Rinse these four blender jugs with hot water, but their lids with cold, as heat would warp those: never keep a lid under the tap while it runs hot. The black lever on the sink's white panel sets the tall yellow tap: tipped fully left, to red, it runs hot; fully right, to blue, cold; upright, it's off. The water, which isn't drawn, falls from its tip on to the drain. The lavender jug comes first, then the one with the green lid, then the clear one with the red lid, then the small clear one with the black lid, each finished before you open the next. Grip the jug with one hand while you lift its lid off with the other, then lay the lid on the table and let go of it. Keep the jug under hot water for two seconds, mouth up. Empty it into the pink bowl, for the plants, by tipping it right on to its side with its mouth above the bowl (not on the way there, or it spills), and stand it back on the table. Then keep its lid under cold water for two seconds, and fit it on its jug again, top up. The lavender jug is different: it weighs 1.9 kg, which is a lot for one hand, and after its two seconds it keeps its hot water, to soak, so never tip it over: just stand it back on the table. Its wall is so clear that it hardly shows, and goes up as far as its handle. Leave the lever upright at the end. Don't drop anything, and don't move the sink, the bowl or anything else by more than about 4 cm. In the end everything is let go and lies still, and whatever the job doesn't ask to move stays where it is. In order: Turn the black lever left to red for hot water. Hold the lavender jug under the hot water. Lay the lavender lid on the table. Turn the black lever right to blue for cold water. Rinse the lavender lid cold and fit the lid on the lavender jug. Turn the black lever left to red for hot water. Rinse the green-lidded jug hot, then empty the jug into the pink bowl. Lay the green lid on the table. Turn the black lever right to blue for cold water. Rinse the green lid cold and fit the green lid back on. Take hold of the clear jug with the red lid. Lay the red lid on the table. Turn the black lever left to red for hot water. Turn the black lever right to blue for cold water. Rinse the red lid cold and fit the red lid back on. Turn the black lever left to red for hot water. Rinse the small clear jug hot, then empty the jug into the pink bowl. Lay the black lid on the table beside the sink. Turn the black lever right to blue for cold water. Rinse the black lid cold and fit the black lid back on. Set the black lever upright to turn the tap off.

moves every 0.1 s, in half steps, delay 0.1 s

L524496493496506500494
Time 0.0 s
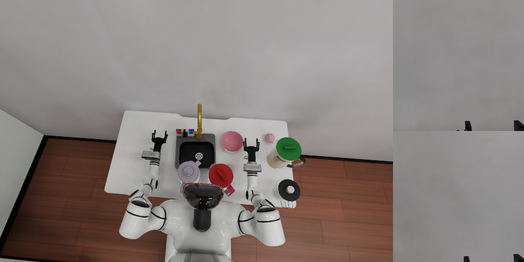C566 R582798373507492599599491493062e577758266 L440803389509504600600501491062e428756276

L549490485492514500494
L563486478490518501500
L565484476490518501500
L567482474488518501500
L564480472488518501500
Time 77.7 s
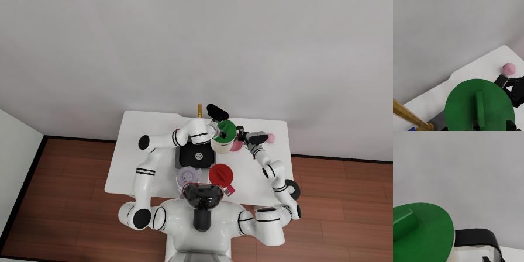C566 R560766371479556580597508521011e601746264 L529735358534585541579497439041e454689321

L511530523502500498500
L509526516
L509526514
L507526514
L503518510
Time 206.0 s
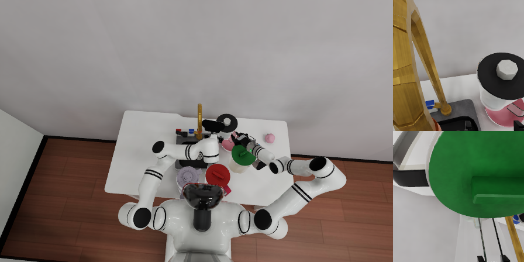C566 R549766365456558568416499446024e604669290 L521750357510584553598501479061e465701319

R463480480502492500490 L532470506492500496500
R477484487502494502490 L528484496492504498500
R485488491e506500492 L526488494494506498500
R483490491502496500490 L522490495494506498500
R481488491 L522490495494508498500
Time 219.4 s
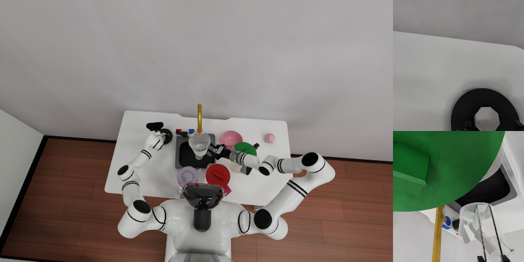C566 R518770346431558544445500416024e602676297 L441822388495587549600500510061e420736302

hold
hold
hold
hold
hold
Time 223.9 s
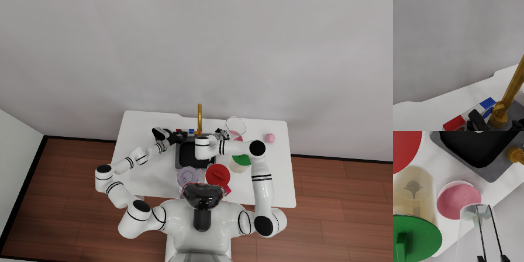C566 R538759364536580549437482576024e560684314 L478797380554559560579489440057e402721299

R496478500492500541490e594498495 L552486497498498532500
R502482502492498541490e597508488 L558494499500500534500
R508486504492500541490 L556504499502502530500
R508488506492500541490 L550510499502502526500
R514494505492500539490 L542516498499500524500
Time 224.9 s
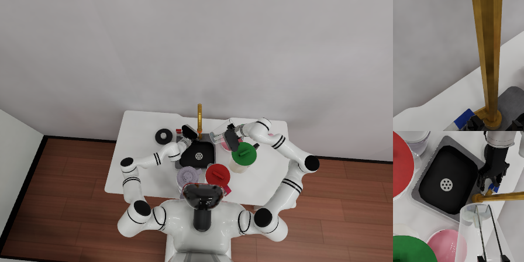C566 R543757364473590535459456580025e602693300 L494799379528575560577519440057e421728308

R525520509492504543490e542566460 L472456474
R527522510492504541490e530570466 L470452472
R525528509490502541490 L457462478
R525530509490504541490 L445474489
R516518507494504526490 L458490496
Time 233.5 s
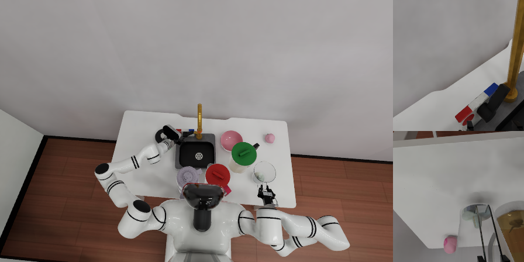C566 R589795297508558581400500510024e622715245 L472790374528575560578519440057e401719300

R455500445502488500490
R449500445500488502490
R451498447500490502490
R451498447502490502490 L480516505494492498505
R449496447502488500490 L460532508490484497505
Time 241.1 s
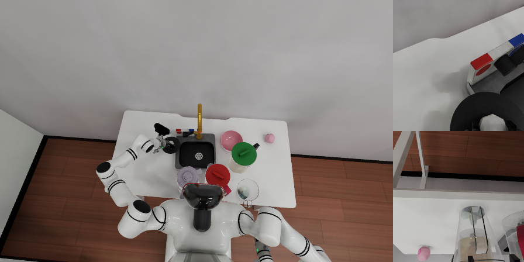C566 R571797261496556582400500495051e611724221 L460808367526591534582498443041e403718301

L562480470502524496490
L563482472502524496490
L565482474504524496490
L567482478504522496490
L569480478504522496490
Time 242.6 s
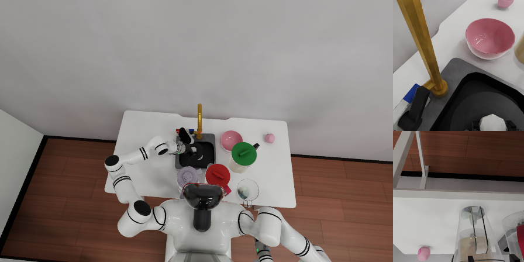C566 R571797261496556582400500495051e611724221 L495798355545586525550499413041e411717308

L520492497
L520494497502506498490
L520494497502506498490
L518494497502504498490
L514494499
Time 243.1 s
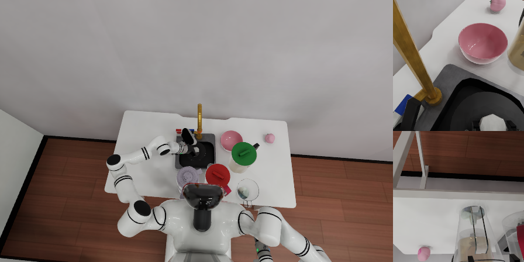C566 R571797261496556582400500495051e611724221 L498797354546585524547500412041e412717309

L510496499
L506496502
L504498502
L504498500
L504498500
L504498500
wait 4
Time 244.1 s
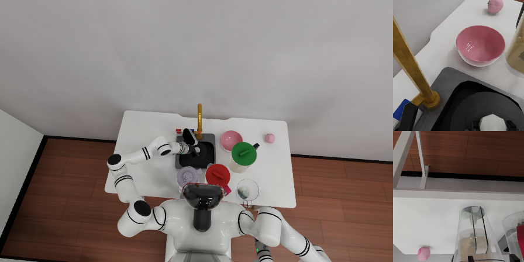C566 R571797261496556582400500495051e611724221 L499797354547585524546500411041e413717309

hold
hold
hold
hold
hold
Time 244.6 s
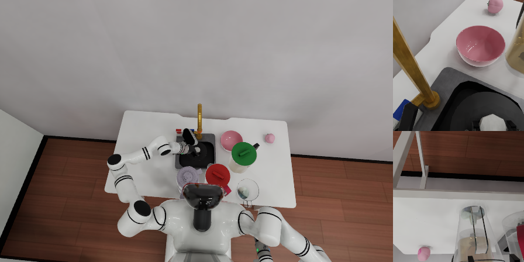C566 R571797261496556582400500495051e611724221 L499797354547585524546500411041e413717309

hold
hold
hold
hold
hold
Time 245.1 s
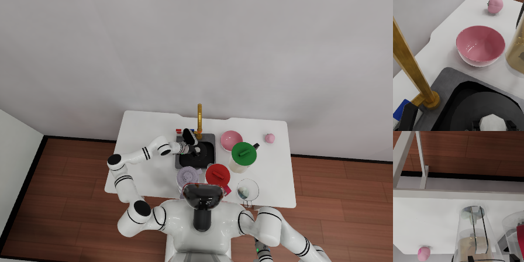C566 R571797261496556582400500495051e611724221 L499797354547585524546500411041e413717309

hold
hold
hold
hold
hold
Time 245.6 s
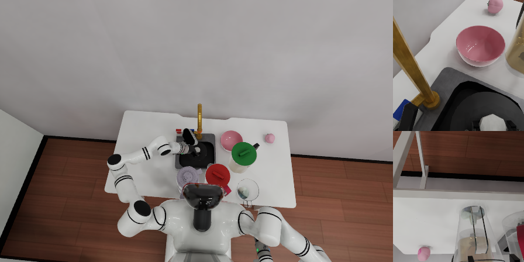C566 R571797261496556582400500495051e611724221 L499797354547585524546500411041e413717309

hold
hold
hold
hold
L506476494504504494490
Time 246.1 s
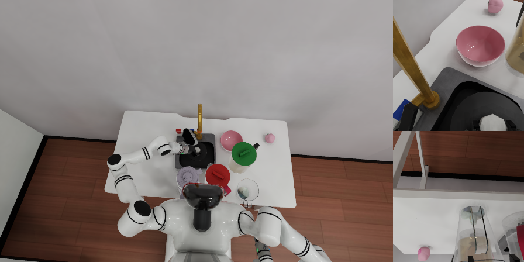C566 R571797261496556582400500495051e611724221 L499797354547585524546500411041e412717309

L509454485507510490490
L511440481509512487490
L513438479509512489490
L517436479509512489490
L521436479509514489490
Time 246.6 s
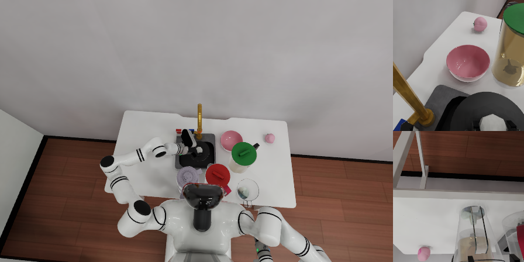C566 R571797261496556582400500495051e611724221 L503783349557578525536503407041e407713307

L525440479508514492490
L531442478508514494490
L539448478508516496490
L543454475508518498490
L549460475508518498490
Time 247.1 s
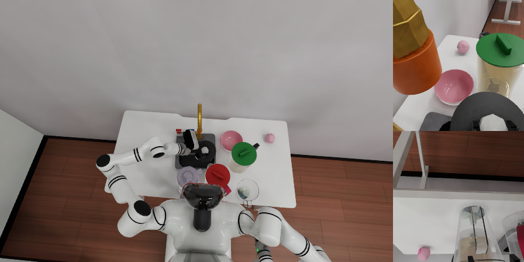C566 R571797261496556582400500495051e611724221 L512769343565573522524508403041e407709308

L553462473506518498490
L554468467504518500490
L556474467504518500490
L558482465504520502490
L556486465504520502490
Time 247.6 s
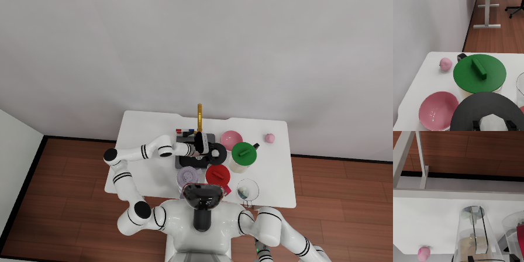C566 R571797261496556582400500495051e611724221 L526761335569571514508512401041e416706314

L556490463504518502490
L556494461504518502490
L556496459504520504490
L556498459504518504490
L554502457504518504490
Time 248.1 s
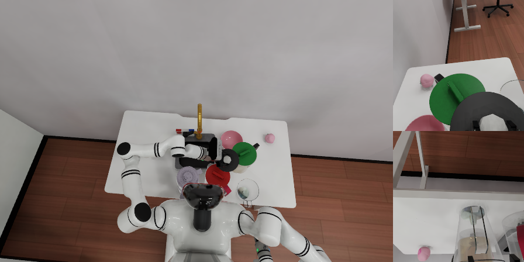C566 R571797261496556582400500495051e611724221 L541759325569572505491516402041e430704320

L551506455504518504490
L551510455504518506490
L551512455506518506490
L547516453506518506490
L545520453506518506490
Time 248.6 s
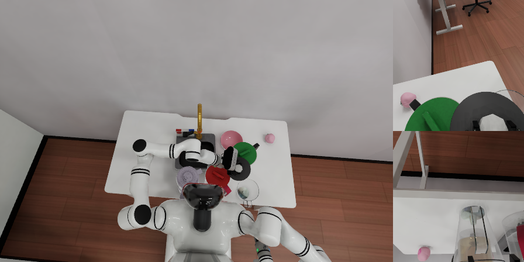C566 R571797261496556582400500495051e611724221 L554761313567574498475520405041e445703321

L543528455506518506490
L541534456506518508490
L532546460506516508490
L522554467507516510490
L509538481504510508490
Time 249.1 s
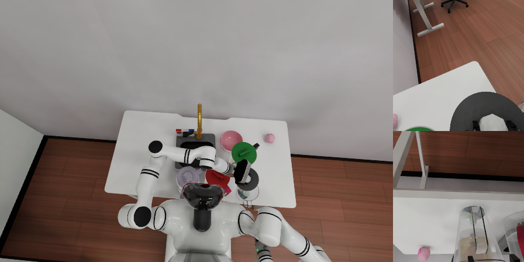C566 R571797261496556582400500495051e611724221 L563770303562578492459524412041e458705320

L505532488504506506490
L503538490504508506490
L503542486504508506490
L502526492502504504490
L500522494502504504490e512496497
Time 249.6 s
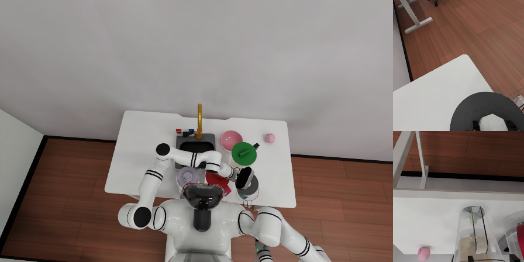C566 R571797261496556582400500495051e611724221 L565778300558581491452525416041e464707318

L500520498502504504490
L498520498504504504490
L500516498
L500516496502502504490
L500516498
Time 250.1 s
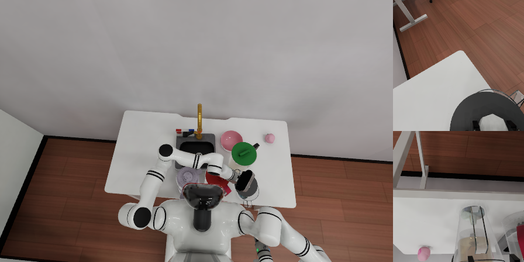C566 R571797261496556582400500495051e611724221 L565783298555583491449525418041e466707317

L498516498502502504490
L498512500
L498506500
L498504502
hold
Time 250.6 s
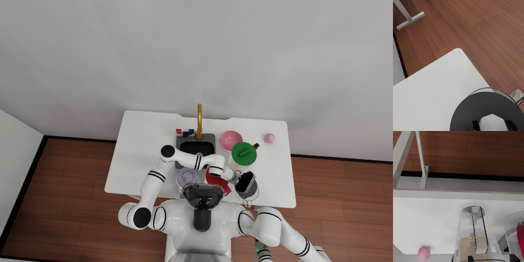C566 R571797261496556582400500495051e611724221 L565784298554584492448525418041e469708316

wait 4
L514506495
L527512488
L535514482
L535514484
L521516491
L508518498
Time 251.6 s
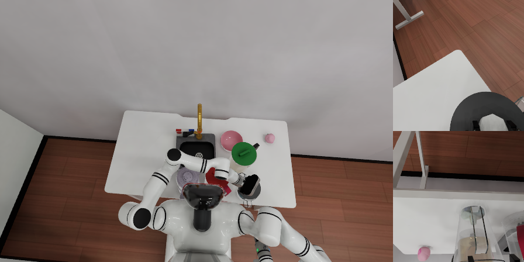C566 R571797261496556582400500495051e611724221 L571789295554584492448525418041e474709314

L502520500e506492500
L500520500e506490500
L498510496
L494504492
L493500486
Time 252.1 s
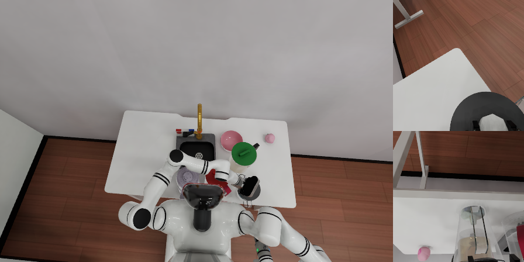C566 R571797261496556582400500495051e611724221 L571792294554584492448525418041e475709313

L491500486
L496502494496502502490
L500504500490502507490e510490495
L502504506484498509490e516492493
L504504506486498509490
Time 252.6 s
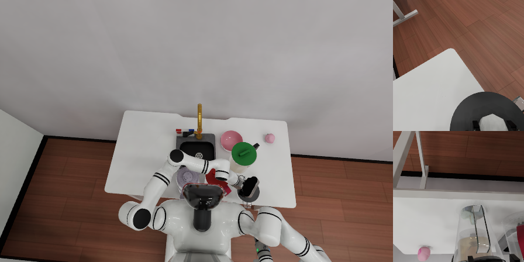C566 R571797261496556582400500495051e611724221 L570793293550585485446518418041e477709312

L504504506486496509490
L504504502486498509490
L502504504484498509490
L502504502484498509490
L502508504490498507490
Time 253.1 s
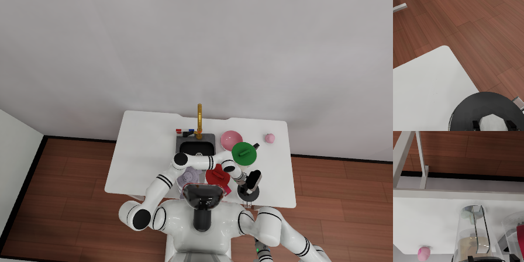C566 R571797261496556582400500495051e611724221 L570794294544586476446505416041e481711309

L504512502494498504490
L502512500
L502510500496500502490e513496489
L502512502e517496487
L502514506498498502490
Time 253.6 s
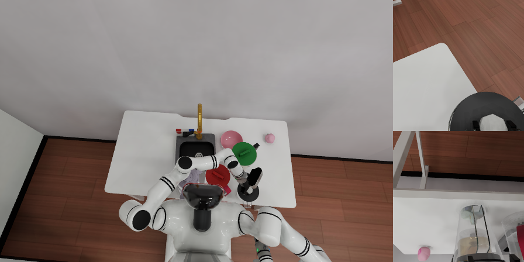C566 R571797261496556582400500495051e611724221 L571796294543586473446500416041e485712306

L498512506
L496508504
L494508500
L494508500
L494508502
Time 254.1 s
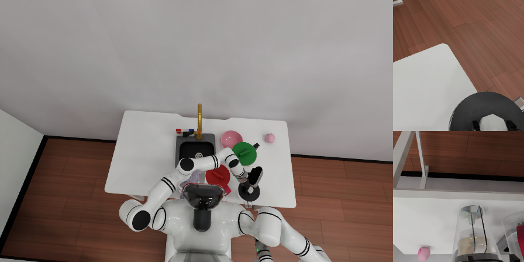C566 R571797261496556582400500495051e611724221 L572797295543586473447500415041e486712305

L492508502
L492508502
L494508502
L494508502500502502522
L492508502502502502522
L492506500502500504520
L500500498500500500505
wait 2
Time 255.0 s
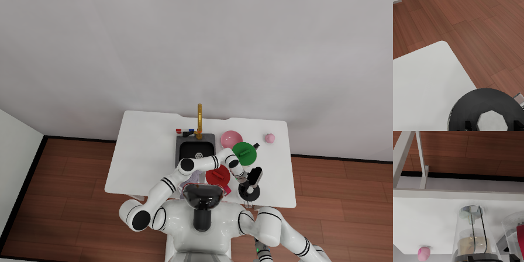C566 R571797261496556582400500495051e611724221 L571798295542587473446500416061e486712305

hold
L494476504
L489452511498498498500
L477442523502494500500
L468444528504492506500
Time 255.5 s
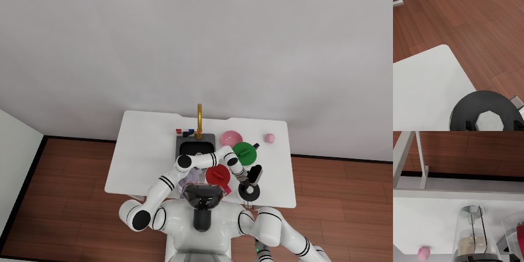C566 R571797261496556582400500495051e611724221 L569790297543586473449499414061e482707308

L464446534506488508495
L464450538509482512495
L462452542511480511500
L462454542513480511500
L461460548515476511500
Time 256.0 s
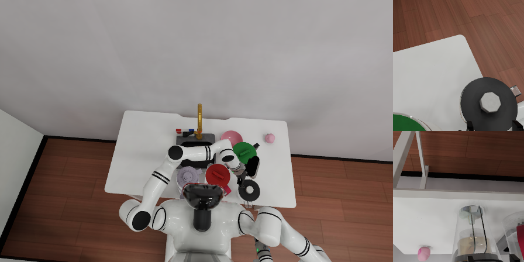C566 R571797261496556582400500495051e611724221 L561778307539591486465501406057e475694314

L459466550515474511500
L457472557515472509500
L457478559515470509500
L457486561517470509500
L457490561517470509500
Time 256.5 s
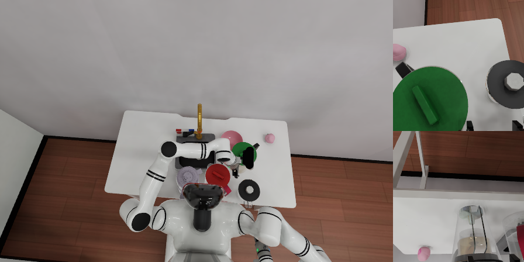C566 R571797261496556582400500495051e611724221 L551771320532594507493510401057e471682314

L457500561516472507500
L457506561516470505500
L455510561516470505500
L455510559516472505500
L455516557516472505500
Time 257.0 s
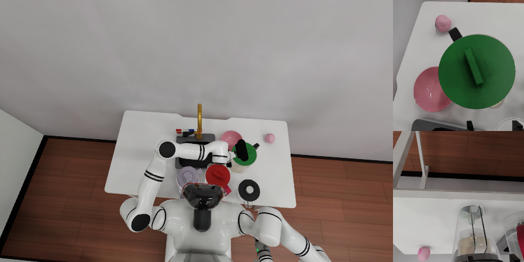C566 R571797261496556582400500495051e611724221 L540772336523593528520523405057e470677313

L455520555516472505500
L453524551516474503500
L453526547516474503500
L451528547516474503500
L451528547514476503500
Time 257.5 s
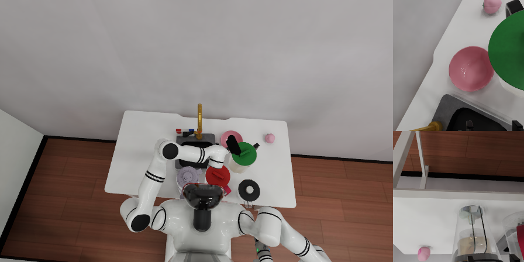C566 R571797261496556582400500495051e611724221 L528778349511589545544536418057e472677313

L449528545514476503500
L446530543516474501500
L444530543516476501500
L442530541516478501500
L442530541516478499500
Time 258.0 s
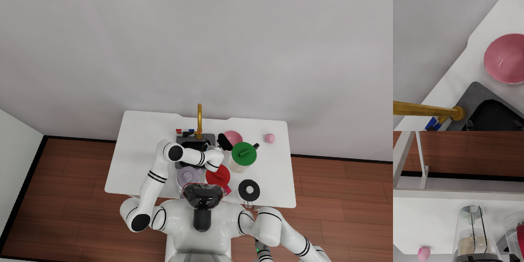C566 R571797261496556582400500495051e611724221 L515785360500581558562545436057e474682313

L444530539516478499500
L442528539516478497500
L442526541516478497500
L440524542516478497500
L442524541516478495500
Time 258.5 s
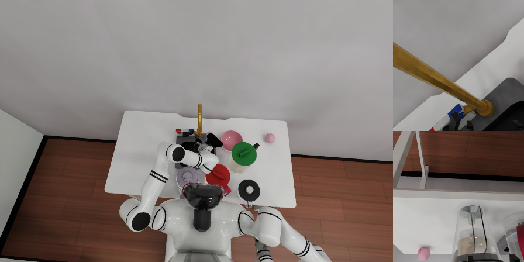C566 R571797261496556582400500495051e611724221 L502792370490573568575550457057e474690315

L440518544514480493500
L438512544514480491500
L453518547510486493500
L467528548506492496500
L482534543
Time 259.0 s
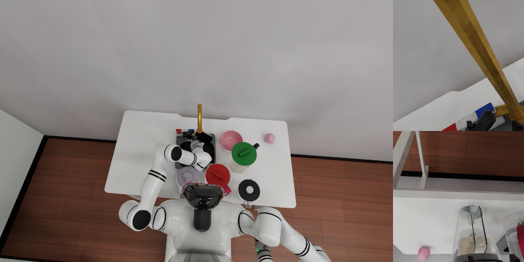C566 R571797261496556582400500495051e611724221 L490797382485567573584548473057e471698317

L486536539
L493522522
L496508508
L488494501500500496500
L476486499500500492500
